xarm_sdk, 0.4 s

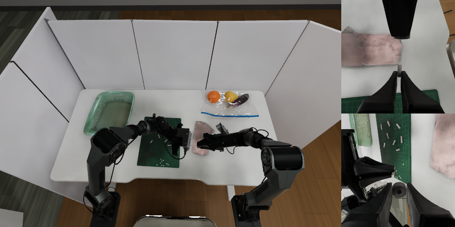R 256 -118 120, 9 80 -60, -8 -59 -80, 21. L 264 -50 96, -7 -59 -80, -99 16 -3, 5. Camera -131 -2 993, 54 3 -84, 3 -100 -2
right.set_servo_cartesian([255.7, -118.5, 120.4, -126.6, 0.5, -6.8])
right.set_gripper_position(178)
left.set_servo_cartesian([264.4, -50.2, 96.1, -177.8, -36.6, -100.4])
left.set_gripper_position(39)

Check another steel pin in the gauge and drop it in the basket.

right.set_servo_cartesian([255.9, -118.7, 120.2, -126.7, 0.5, -6.8])
right.set_gripper_position(0)
left.set_servo_cartesian([296.3, 22.5, 102.9, -178.5, -29.2, -95.5])
left.set_gripper_position(0)
